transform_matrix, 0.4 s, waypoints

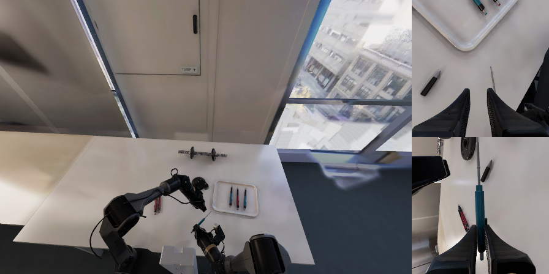R 133 8 80, 71 52 -48, -32 -37 -87, 9. L 227 -11 117, -12 -43 -89, -73 -57 37, 21. Camera -100 -42 952, 71 4 -71, 6 -100 1
right matrix: 0.628 -0.320 0.709 0.133 -0.772 -0.372 0.516 0.008 0.099 -0.871 -0.481 0.080; gripper: 0.009
left matrix: 0.670 -0.733 -0.116 0.227 -0.698 -0.570 -0.434 -0.011 0.252 0.372 -0.894 0.117; gripper: 0.021

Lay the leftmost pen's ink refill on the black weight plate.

right matrix: 0.625 -0.331 0.707 0.133 -0.775 -0.369 0.513 0.008 0.091 -0.868 -0.488 0.080; gripper: 0.000
left matrix: 0.803 -0.581 -0.130 0.213 -0.559 -0.658 -0.504 -0.019 0.207 0.478 -0.854 0.130; gripper: 0.022
